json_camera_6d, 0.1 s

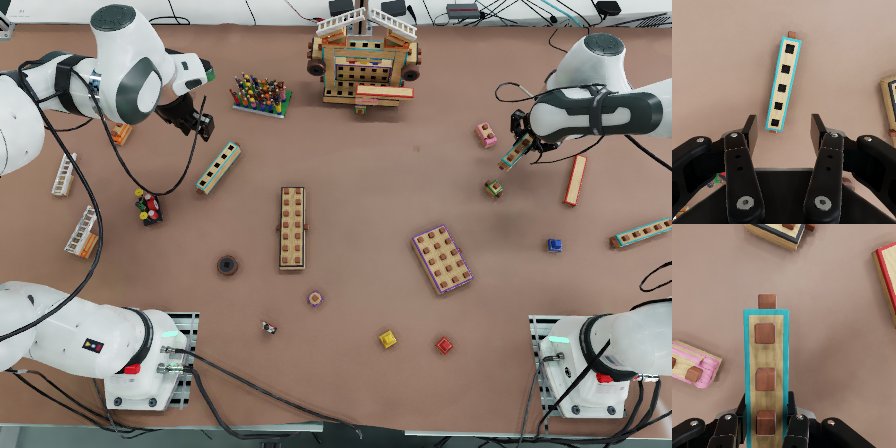R 495 -206 1069, 2 34 94, 71 66 -25, 32. L -332 -215 960, 4 30 95, 94 32 -15, 49. Camera 1044, -1 -33 -95
{"right": {"position": [0.495, -0.206, 1.069], "rotation": [0.709, -0.670, 0.223, 0.705, 0.662, -0.253], "gripper": 0.032}, "left": {"position": [-0.332, -0.215, 0.960], "rotation": [0.352, -0.896, 0.271, 0.935, 0.323, -0.146], "gripper": 0.049}}

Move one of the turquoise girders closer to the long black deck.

{"right": {"position": [0.410, -0.208, 1.062], "rotation": [0.664, -0.709, 0.238, 0.747, 0.624, -0.228], "gripper": 0.000}, "left": {"position": [-0.332, -0.215, 0.960], "rotation": [0.352, -0.896, 0.272, 0.935, 0.323, -0.146], "gripper": 0.049}}
